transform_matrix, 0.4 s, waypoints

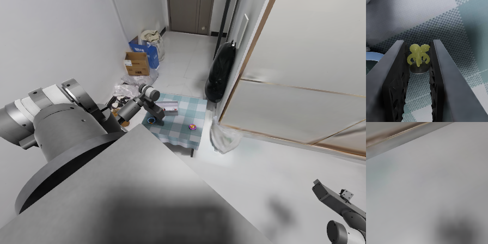R 626 -405 140, 76 -2 -65, -3 -100 1, 86. L 402 555 40, 10 0 -100, 8 -100 0, 12. Base. Head 42 56. Camera 129 52 792, 42 38 -83, 67 -74 0
right matrix: 0.654 -0.026 0.756 0.626 -0.013 -1.000 -0.023 -0.405 0.756 0.006 -0.654 0.140; gripper: 0.086
left matrix: 0.992 0.077 0.097 0.402 0.077 -0.997 0.003 0.555 0.097 0.004 -0.995 0.040; gripper: 0.012
base: 0.000 0.000 0.000
head: 0.734 0.976

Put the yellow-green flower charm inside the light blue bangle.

right matrix: 0.655 -0.025 0.755 0.626 -0.012 -1.000 -0.023 -0.405 0.756 0.006 -0.655 0.140
left matrix: 0.989 0.080 0.122 0.372 0.074 -0.996 0.058 0.597 0.126 -0.048 -0.991 0.049; gripper: 0.006
base: 0.000 0.000 0.004
head: 0.732 0.976
